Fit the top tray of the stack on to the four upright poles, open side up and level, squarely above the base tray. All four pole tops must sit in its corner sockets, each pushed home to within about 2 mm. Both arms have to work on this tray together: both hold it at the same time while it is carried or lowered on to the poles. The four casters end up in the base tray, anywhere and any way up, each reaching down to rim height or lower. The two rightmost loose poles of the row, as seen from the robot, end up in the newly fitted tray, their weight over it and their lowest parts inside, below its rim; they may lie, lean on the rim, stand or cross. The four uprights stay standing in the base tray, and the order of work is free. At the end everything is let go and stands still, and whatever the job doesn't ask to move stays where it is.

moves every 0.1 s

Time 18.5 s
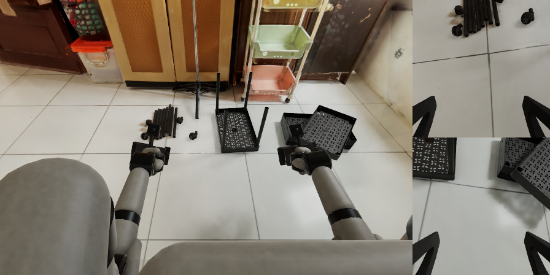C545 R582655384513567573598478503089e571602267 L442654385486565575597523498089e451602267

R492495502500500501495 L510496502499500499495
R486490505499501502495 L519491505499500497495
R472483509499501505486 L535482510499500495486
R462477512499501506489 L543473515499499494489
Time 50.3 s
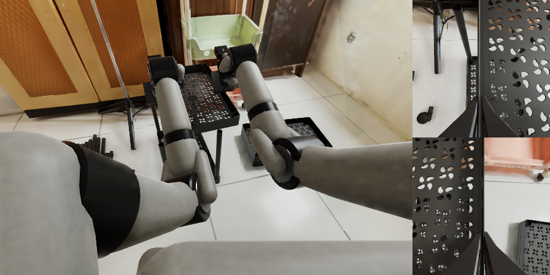C545 R509602416480573565596500530004e538570306 L459602400480573565596500529004e489585296

R473502496 L474503493
R478502496500498500496 L479504493
R487503498 L488504495
R490505498 L491507496
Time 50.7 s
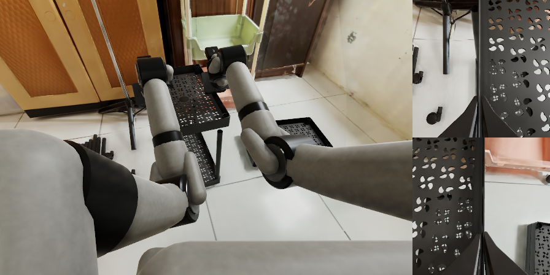C545 R502602414478573565595501531004e534568305 L452603398479573565595500530004e485586296

R491506498 L491508496
R490506498e501499501 L491508496
R491506499e502499502 L491509496
R494505499 L494508497
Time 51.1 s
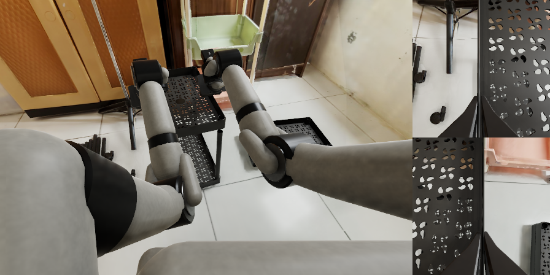C545 R499604414478573565595501531004e534568305 L449604398479574564595501530004e483587295

R497506499 L498509498e505503498
R498508499 L499511498e506503498
R499510499 L499513498
R499509499 L499511497
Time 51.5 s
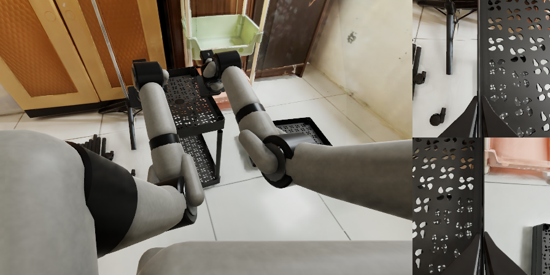C545 R498605414478573565595501531004e534568305 L448605398479573565595500530004e484587295

R499506498 L499509497
R500504499 L500507498
R500503499 L500506498
R500503499 L500506498
R500503499 L500507498
R500503499 L500505499
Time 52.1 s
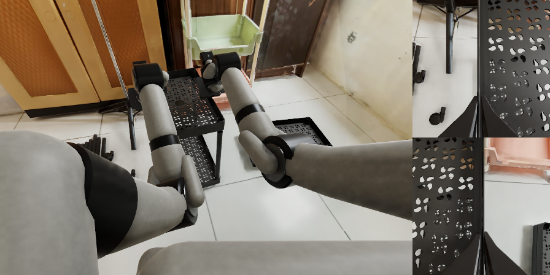C545 R499606414478573565595501531004e534568305 L448606397479573565595500530004e484587295

R500502500 L500504499
L500504499
R500502500 L500503499
R500502500 L500502500
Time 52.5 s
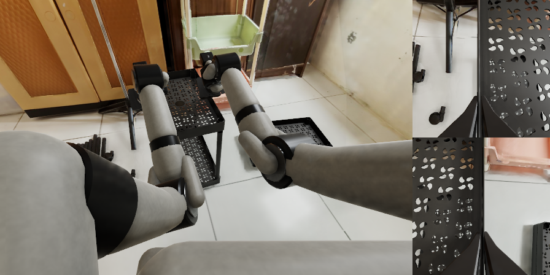C545 R499606414478573565595501531004e534568305 L449607397480574564595500530004e484588295

L500502500
L500502500
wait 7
R500503500 L500503499501499500496
R500505500 L500505499
R499506500 L500507499
R498507500 L499506500
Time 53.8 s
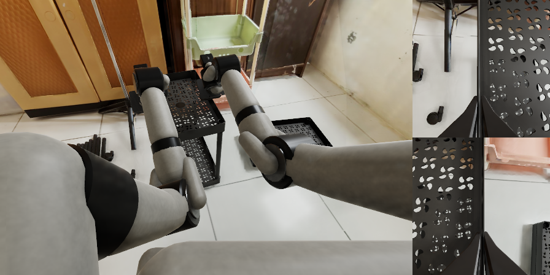C545 R499608414479573565595500531004e534568305 L449608397480574565595499530004e485588294

R499507500 L499506500
R499507499 L499506500
R500508499 L499507500
R500509499 L499508499
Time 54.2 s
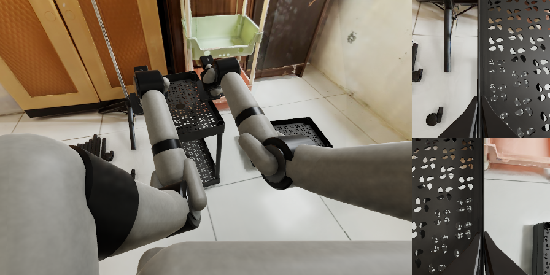C545 R499609414479573565595500531004e534569305 L449610397480573565595499530004e485589293

R499509500 L499508499
R500508500 L499508500
R500508500 L500508500
R500507500 L500507501
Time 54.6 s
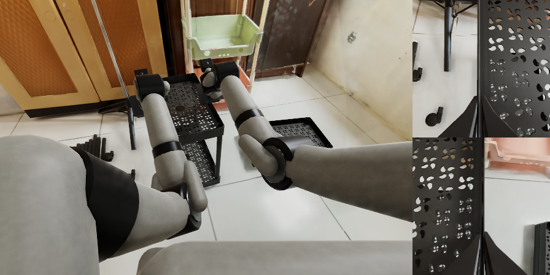C545 R498612414478573565595500532004e534569305 L448612397479573565595500531004e486589293

R500506500 L500505500
R500503500 L500503500
R500503499 L501504499
R500504499 L501503499
R501503500 L500504499
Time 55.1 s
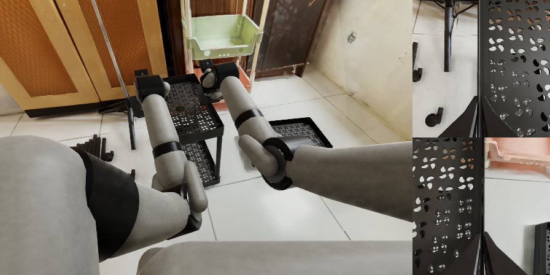C545 R498612414478573565595500532004e534569305 L448613397479573565595500531004e486589293

R500503500 L500504499
R500503500 L500503500
R500503499e505502501 L500503500
R500503499 L500503499
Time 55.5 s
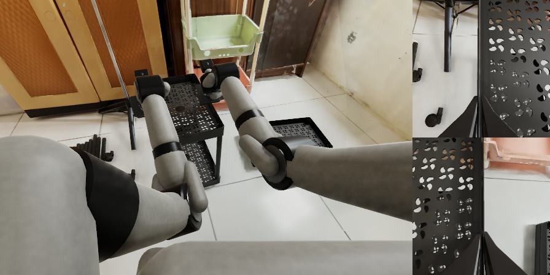C545 R498612414479573565595500531004e534569305 L448613397479573565595500531004e486589293

R501503500 L500503499
R501502500 L500503499
R500502500 L500503499
R500502500 L500503500
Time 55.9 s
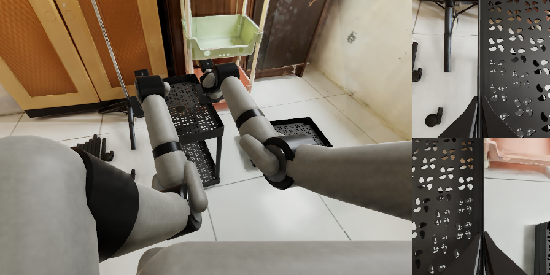C545 R498612414479573565595500531004e535569305 L448613397479573565595500531004e486589293

R501503499 L500503500
R501502499 L500503499
L500502499
R500502500 L500503500
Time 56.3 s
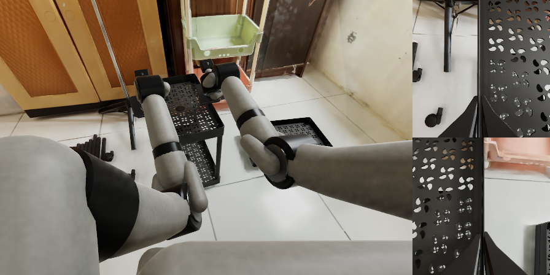C545 R498612414478573565595500531004e535569305 L448613397479573565595500531004e486589293

L500502500
R500502500501500499523 L500502500500500500523
R500502500501500500523 L500502500500500500523
R500502500500500500518 L500501500500500500518
L499496502
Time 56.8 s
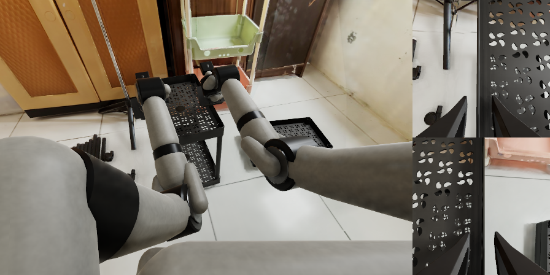C545 R499614413479573564595500532025e535569305 L449615397479574564595500531025e486590292

R499497501 L499496502
R499497501 L499497501
L499497501
R500488501503500501500 L500494501
R500477501506500502500 L500491501502500501500
R504471499507501502500 L500487501503500501500
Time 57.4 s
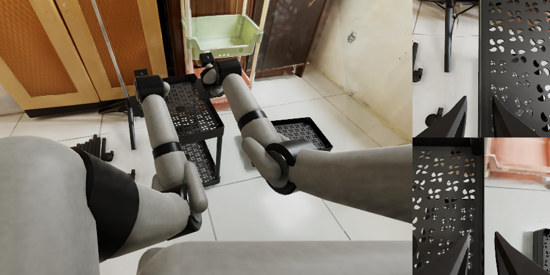C545 R498604415477568570595500532026e536572304 L448611397479572566595500531025e486589293

R511474496506502502500 L501487500503500501500
R526490494503503501500 L501485499503500501500
R537503493500504500500 L501484499504500501500
R550516490497505499500 L500484499504501502500
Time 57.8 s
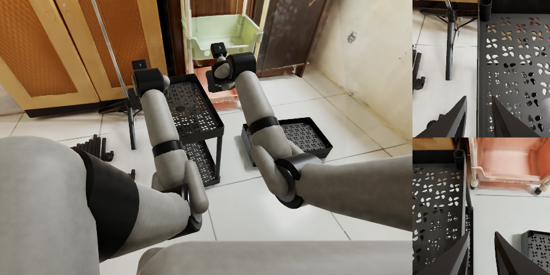C545 R509597413480564574596499527026e541578301 L448603398478567571595499531025e486590293

R556520489497506499500 L499487498503502502500
R562521489497507500500 L498488499502504501510
R563521488496507500500 L497488501501505500510
R562520488496507500500 L497488503501507501515
